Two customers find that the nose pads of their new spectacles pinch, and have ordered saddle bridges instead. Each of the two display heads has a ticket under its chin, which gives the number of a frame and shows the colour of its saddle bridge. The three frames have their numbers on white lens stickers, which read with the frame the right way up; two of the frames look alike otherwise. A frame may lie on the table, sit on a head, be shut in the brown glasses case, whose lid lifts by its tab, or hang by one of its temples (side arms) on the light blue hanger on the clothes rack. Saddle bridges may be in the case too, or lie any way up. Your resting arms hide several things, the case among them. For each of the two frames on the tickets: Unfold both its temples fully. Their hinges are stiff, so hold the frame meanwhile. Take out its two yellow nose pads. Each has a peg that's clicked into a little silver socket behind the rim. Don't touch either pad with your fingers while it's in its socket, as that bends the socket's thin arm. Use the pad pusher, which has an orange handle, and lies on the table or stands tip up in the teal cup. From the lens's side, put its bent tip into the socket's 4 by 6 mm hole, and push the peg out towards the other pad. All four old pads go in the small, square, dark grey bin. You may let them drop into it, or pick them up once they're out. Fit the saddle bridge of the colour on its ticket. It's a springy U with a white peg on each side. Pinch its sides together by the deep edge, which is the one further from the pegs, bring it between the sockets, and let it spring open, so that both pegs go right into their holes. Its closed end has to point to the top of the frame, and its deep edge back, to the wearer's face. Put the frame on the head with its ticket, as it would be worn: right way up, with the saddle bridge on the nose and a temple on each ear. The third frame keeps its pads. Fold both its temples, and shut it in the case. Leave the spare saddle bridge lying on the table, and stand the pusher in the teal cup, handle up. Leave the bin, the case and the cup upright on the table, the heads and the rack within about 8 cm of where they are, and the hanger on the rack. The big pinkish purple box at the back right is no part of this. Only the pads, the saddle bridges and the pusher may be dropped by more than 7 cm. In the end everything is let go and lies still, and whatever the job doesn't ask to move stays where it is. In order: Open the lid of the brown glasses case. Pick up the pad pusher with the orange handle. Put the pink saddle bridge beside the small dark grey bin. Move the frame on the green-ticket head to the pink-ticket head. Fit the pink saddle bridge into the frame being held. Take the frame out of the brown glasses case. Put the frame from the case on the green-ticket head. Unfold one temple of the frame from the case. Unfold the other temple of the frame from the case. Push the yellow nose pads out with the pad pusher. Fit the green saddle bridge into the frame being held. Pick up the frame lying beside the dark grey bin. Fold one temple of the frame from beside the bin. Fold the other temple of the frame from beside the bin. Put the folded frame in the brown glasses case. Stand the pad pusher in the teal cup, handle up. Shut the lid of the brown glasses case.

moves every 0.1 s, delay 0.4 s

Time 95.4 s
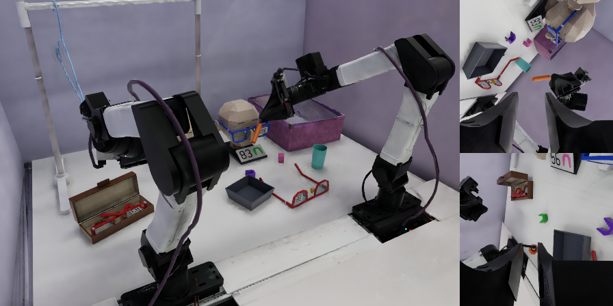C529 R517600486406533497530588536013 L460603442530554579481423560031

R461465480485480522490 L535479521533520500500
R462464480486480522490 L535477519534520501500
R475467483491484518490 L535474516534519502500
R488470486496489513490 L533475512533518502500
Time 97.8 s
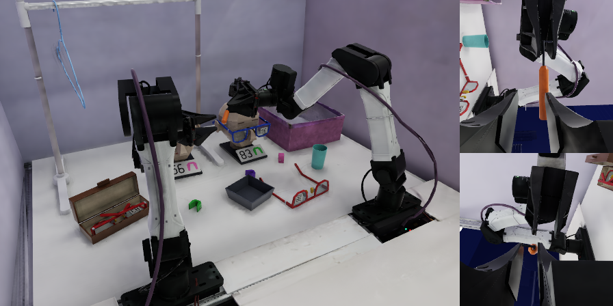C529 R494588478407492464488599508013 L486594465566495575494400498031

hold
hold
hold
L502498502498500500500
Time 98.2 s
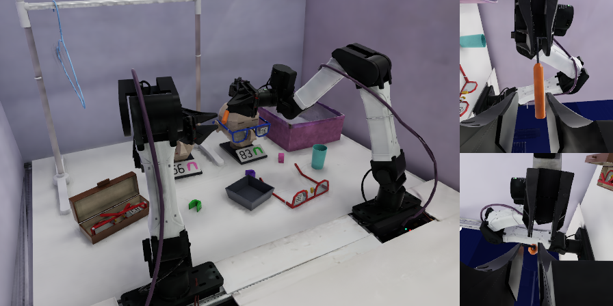C529 R494588478407492464488599508013 L487593464567493574495400496031

L504495503497500500500
L507494506496500500500
L510494506496499501500
L511494508
L510495510
L506496509501497501500
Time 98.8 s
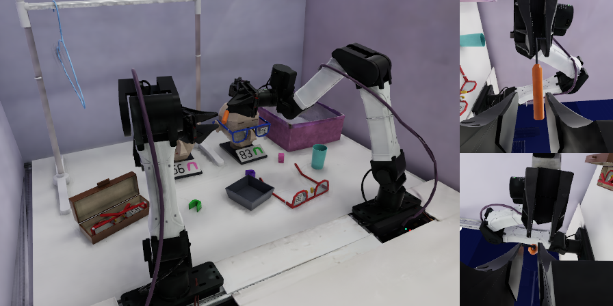C529 R494588478407492464488599508013 L488593465568494573495400498031

L504498509501497501500
L503500509500497501500
L504500511500497501500
L503502509499497501500
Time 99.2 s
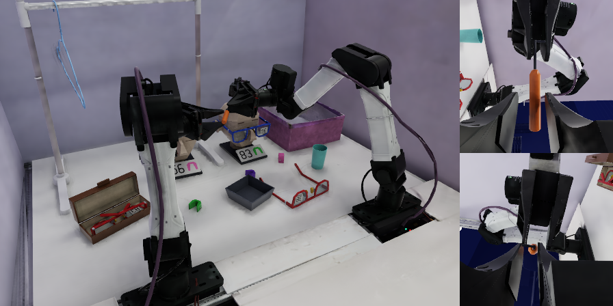C529 R494588478407492464488599508013 L492591467569496572495400500031

L502504509499497501500
L502505510499496501500
L502505510499497501500
L502504508499497501500
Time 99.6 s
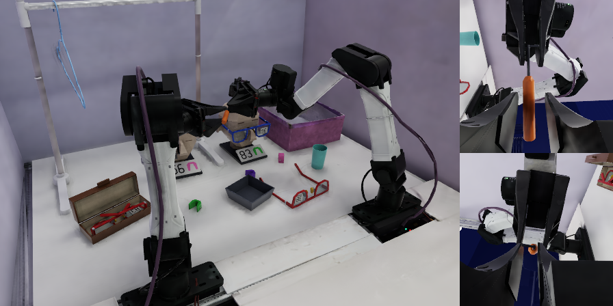C529 R494588478407492464488599508013 L494589469569495572495400498031

L500504506499497501500
L498504505499497501500
L498504504499497502500
L498504504499497502500
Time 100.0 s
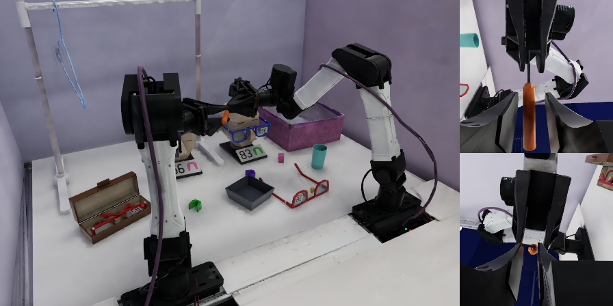C529 R494588478407492464488599508013 L495590470569495572494400499031

L498504504499497501500
L499503503
L500501502
hold
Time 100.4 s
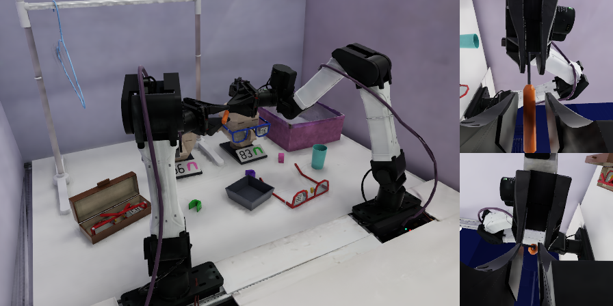C529 R494588478407492464488599508013 L495590471569496573495400499031

hold
L500500499500500500469
L500500499500501500469
L500500499500501500480
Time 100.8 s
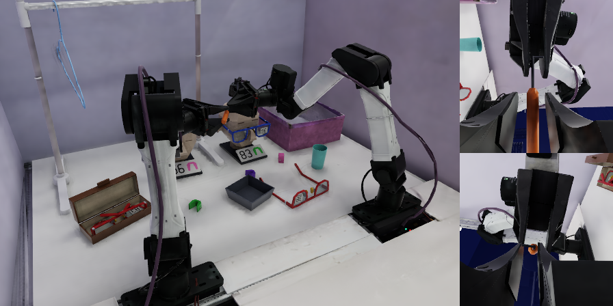C529 R494588478407492464488599508013 L495591471567497574496400499031

L500500499500501500489
L500500499500501500489
L500500499500501500489
hold
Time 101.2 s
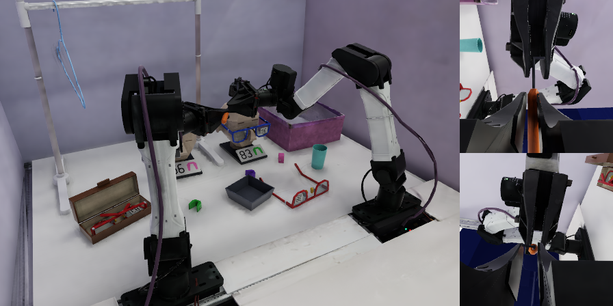C529 R494588478407492464488599508013 L495591472567497574496400499012

hold
hold
hold
R500500500500500500516
R500500500500500500516
R500500500500500500515
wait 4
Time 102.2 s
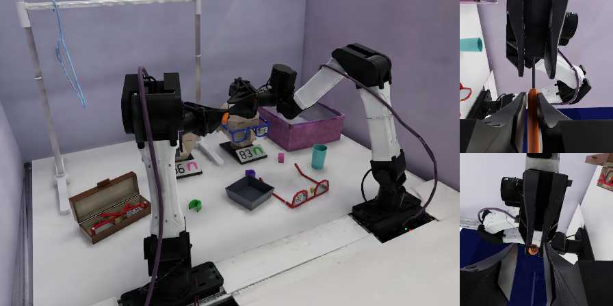C529 R494588478407492464488599508028 L495591471567497574496400499013

R513502505
R526503510
R536511513506498498500
R541517513511496496500
R533520505519493495500
R526526498524490494500
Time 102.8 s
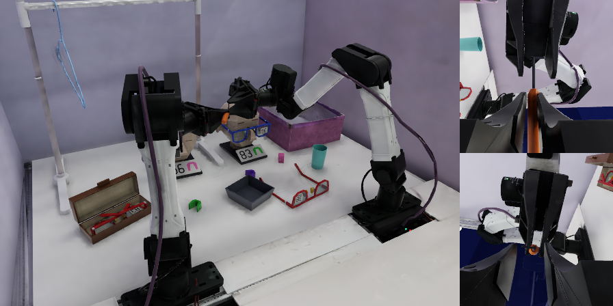C529 R495588478407491464487599509028 L495591471567497574496400499013

R520533494526489492500
R517536496526489492500
R519538496526489491516
R522540496526490491516
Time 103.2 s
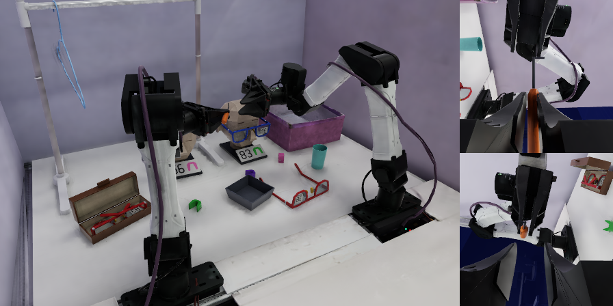C529 R505593485406499465490597522028 L495591471567497574496400499013

R524540495526490491512
R524542495526490490500
R526544497525491489500
R526545500524492489500
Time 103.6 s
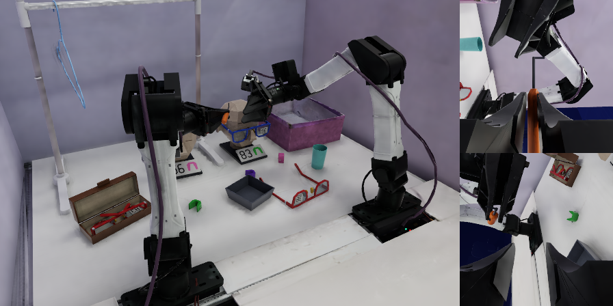C529 R507601486410515460493588548043 L495591471567497574496400499013

R531545507524495488500
R535542513524497488500
R539539518523500488500
R542536518523501488500
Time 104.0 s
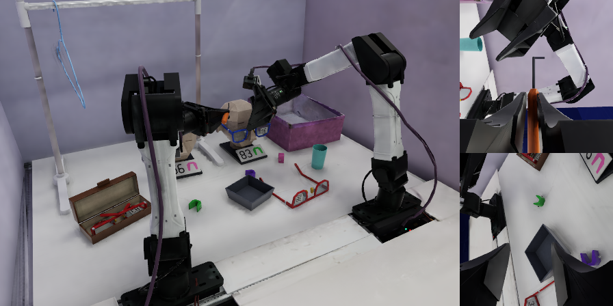C529 R512610487414533461495570571044 L495591471567497574496400499013

R534525510516501491500
R532519511517500492500
R532518514519501492500
R527517510515500493500
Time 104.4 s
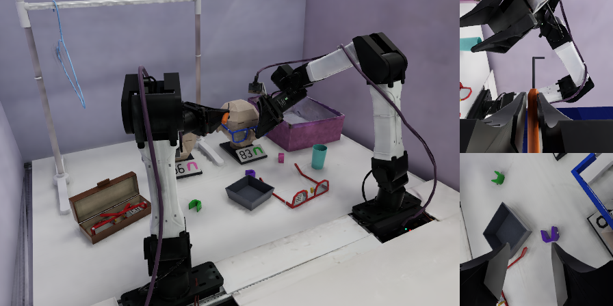C529 R521622494418551473503551586044 L495591471567497574496400499013

R527518512516501493500
R524515514516501495500
R525516513516501495500
R518510510511500497500
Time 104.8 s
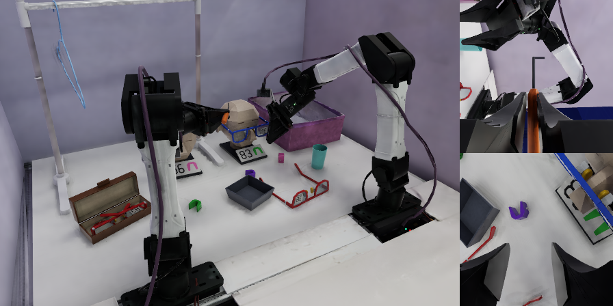C529 R530628499423562485508534594044 L495591471567497574496400499013

R514507509510500498500
R512507507509499498500
R513508504508500498500
R513507504506500498500
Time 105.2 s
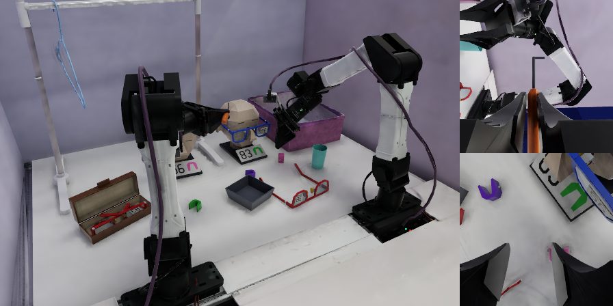C529 R537633503427568496512519597044 L495591471567497574496400499013

R510505503506500499500
R509504503505499499500
R509505501505499499500
R509504501504499499500
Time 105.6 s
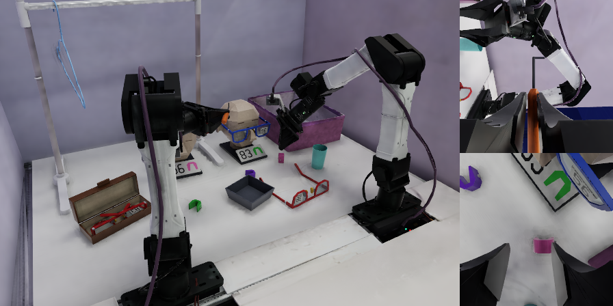C529 R540636506429570503514510599044 L495591471567497574496400499013

R508504499503499500500
R505502498
R503501496
R502500495
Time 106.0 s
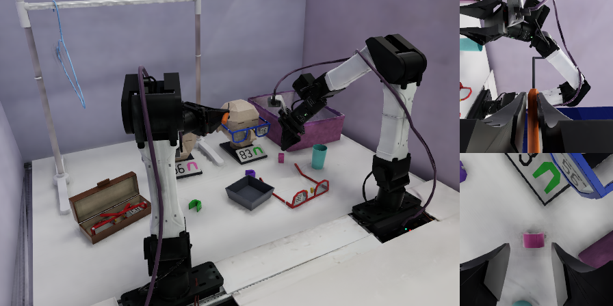C529 R542637509431572507514504599044 L495591471567497574496400499013

R502500494
R503500493
R502500494
R500500495
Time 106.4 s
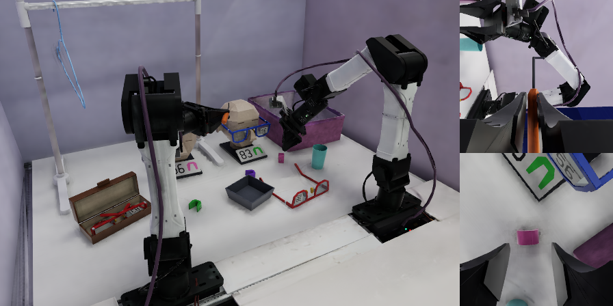C529 R543638510431572509514501599044 L495591471567497574496400499012

R499500495
R498500495
R499500496
R499500497
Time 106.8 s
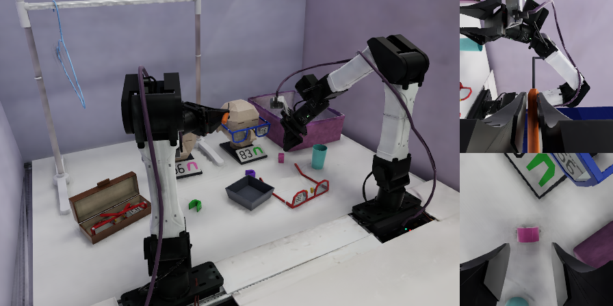C529 R544638510431572510514500599044 L495591471567497574496400499012

hold
hold
hold
R500508499
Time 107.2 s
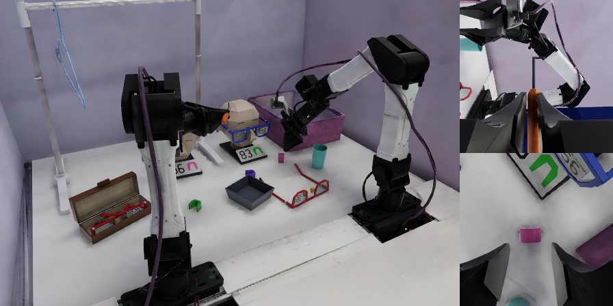C529 R543638509430571508513502599044 L495591471567497574496400500012

R500514500500499499500
R500514501
R499516504
R498518505
R498521504500499500500
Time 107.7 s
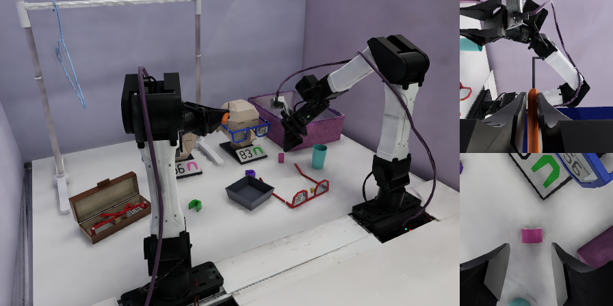C529 R544639508430571507513503599044 L495591471567497574496400500012

R498518504
R498515505
R498514505
R498514504
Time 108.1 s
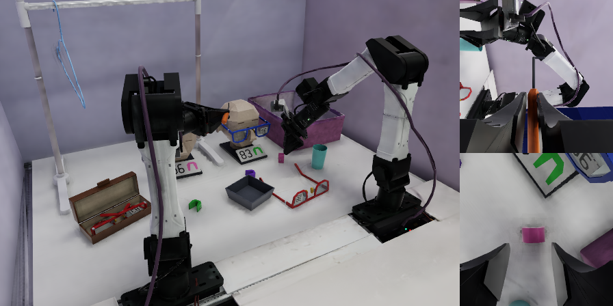C529 R544641507430571507512502599044 L495591471567497574496400500012

R499516503
R499517504
R499515504
R499512504
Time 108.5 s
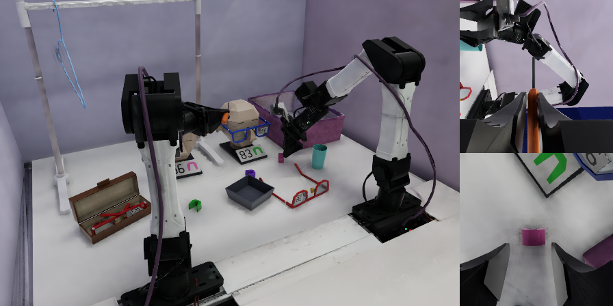C529 R544643508430571507512502599044 L495591471567497574496400500012

R499510504
R499508504
R499508503
R499509503
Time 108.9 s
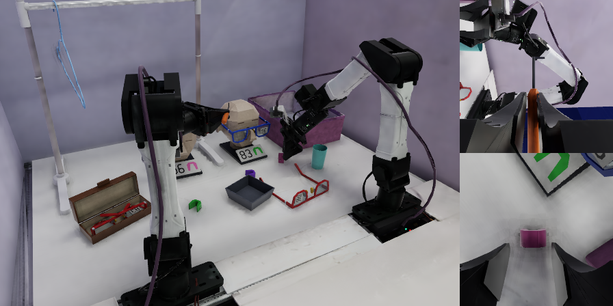C529 R544646507430571506511503599044 L495591471567497574496400500012

R500508502
R500505502
hold
hold
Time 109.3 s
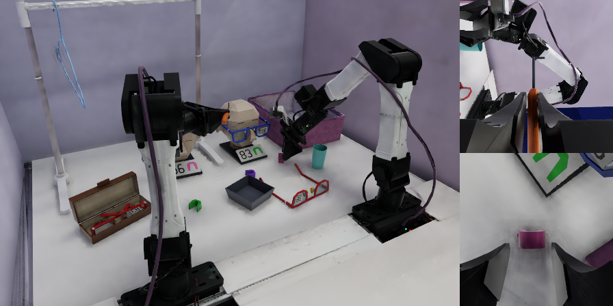C529 R543647508430571506511502599044 L495591471567497574496400500012

hold
hold
R500500500500500500460
R500500500500500500460
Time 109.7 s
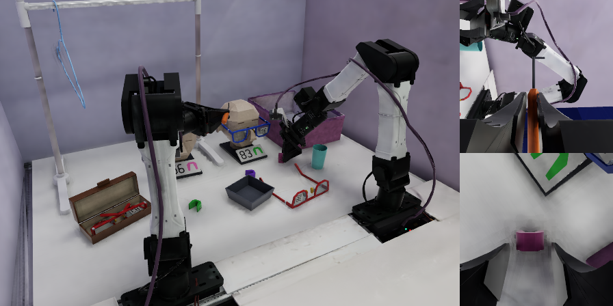C529 R543648508430571506511502599044 L495591471567497574496400500012

R500500500500500500468
R500500500500500500482
R500500500500500500482
R500500500500500500482
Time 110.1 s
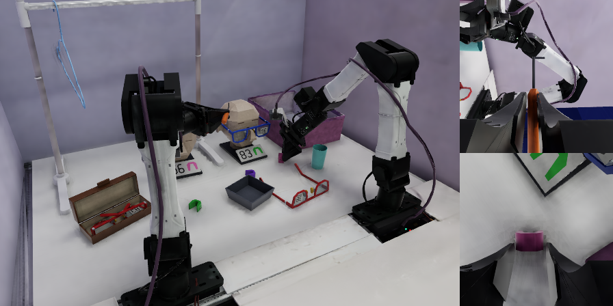C529 R543648508430571507511502599019 L495591471567497574496400500012

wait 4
R500486499
R500472498500499499490
R498462488503495495490
R495452479506490492490
R493455468510485488490
R492464458511482484490
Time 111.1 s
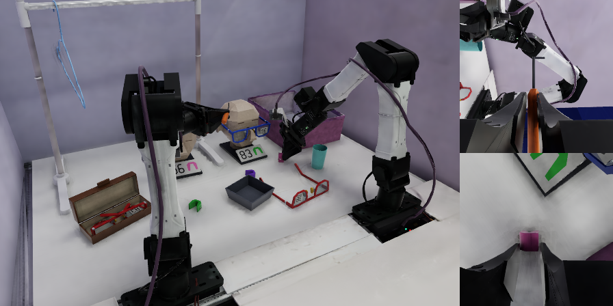C529 R544648508430572506511503599019 L495591471567497574496400500012

R496475453511482480490
R501480455511482478490
R502479458512483478490
R502476461514483479490
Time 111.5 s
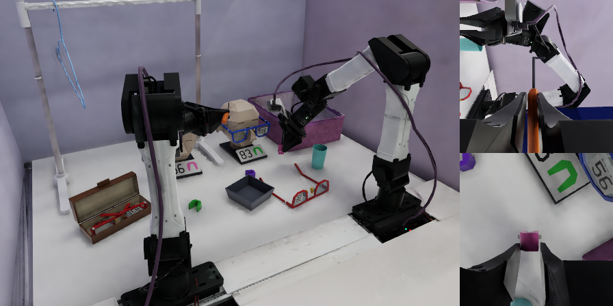C529 R540635501434575503499495600019 L495591471567497574496400500012

R503475461514483479490
R504474461515483480490
R505476462515483480490
R505477463515484480490
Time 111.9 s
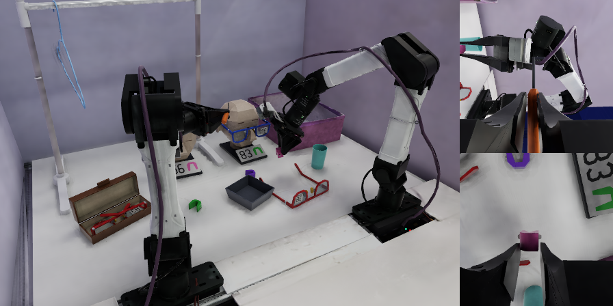C529 R538631486448585497476489596019 L495591471567497574496400500012

R506486463515484480490
R505494464516484480490
R506506465516484479490
R506514467516485479490
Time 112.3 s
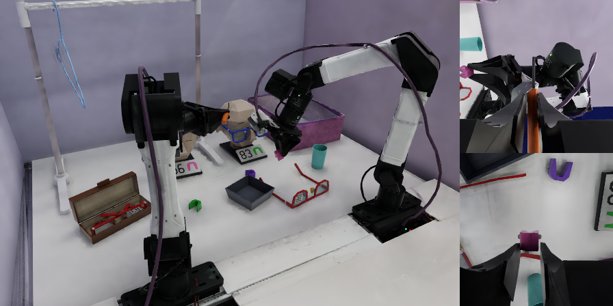C529 R535626472463593498453484587019 L495591471567497574496400500012

R506509481513491484490
R504507482513492486490
R501506480514491487490
R500503483513492489490
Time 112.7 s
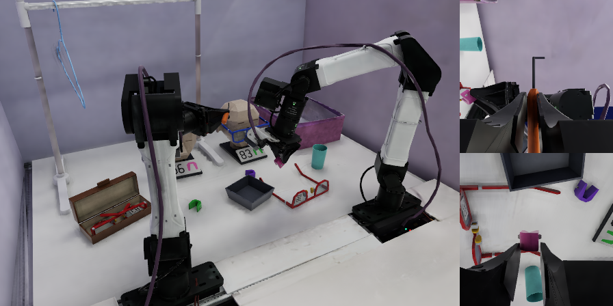C529 R534628458479598502432484572019 L495591471567497574496400500012

R500507477513490488490
R501507478514490487490
R500502485513493490490
R499505478513490488490
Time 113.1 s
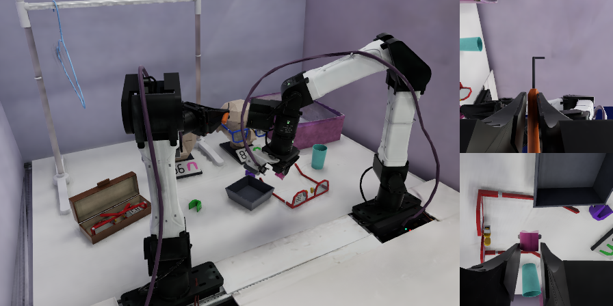C529 R533633450491599508421488560019 L495591471567497574496400500012

R500505478514489487490
R500502484513491489490
R502504482513490489490
R505502487513492490490
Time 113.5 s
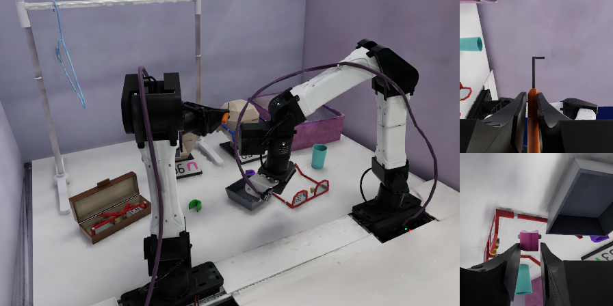C529 R532637442499599515413492549019 L495591471567497574496400500012

R502500489513492491490
R502500489512493492490
R504500496510495494490
R505500502509498495490
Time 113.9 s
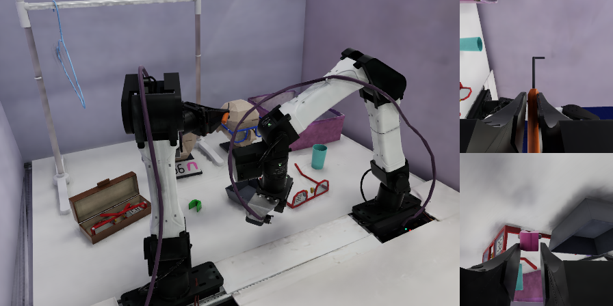C529 R530642435507597522408498538019 L495591471567497574496400500012

R505499505509499497490
R504500505508499497490
R504497504508499498490
R503498504507499499490
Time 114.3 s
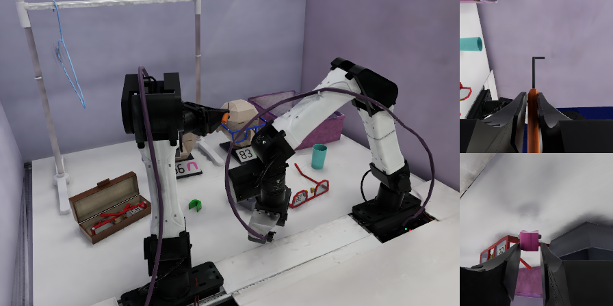C529 R530645430511596526405502532019 L495591471567497574496400500012

R502499504507499500490
R502501504507500500490
R503500505507500499490
R505499505507500499490
